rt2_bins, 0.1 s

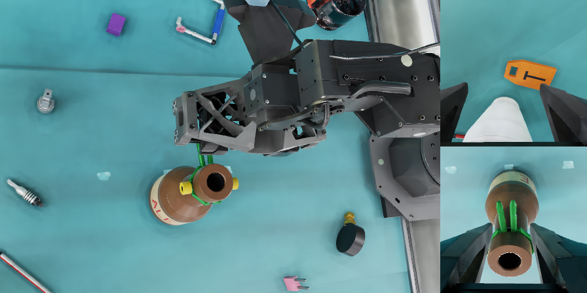R 2 -20 186, -1 1 -100, -4 -100 -1, 29. L -212 302 50, 1 -15 -99, 65 75 -11, 59. Camera -114 199 696, 19 -38 -90, -9 -92 37

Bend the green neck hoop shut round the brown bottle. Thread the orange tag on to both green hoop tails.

0 128 128 128 128 128 128 141 129 129 128 126 124 123 23
